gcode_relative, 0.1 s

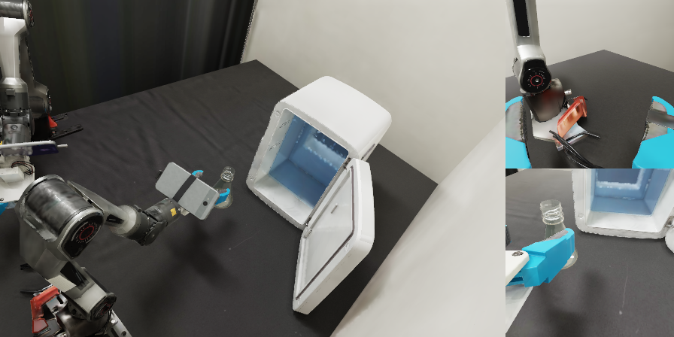R 382 -123 111, 86 41 -29, 43 -90 -1, 81. L -101 -151 140, -20 -96 -18, -97 23 -12, 133. Camera -32 -649 851, 52 51 -69, 82 -50 26

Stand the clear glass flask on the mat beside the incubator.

T1 G91 G1 X-0.1 Y0.7 Z-0.7 A0.0 B0.0 C0.0 S82.3
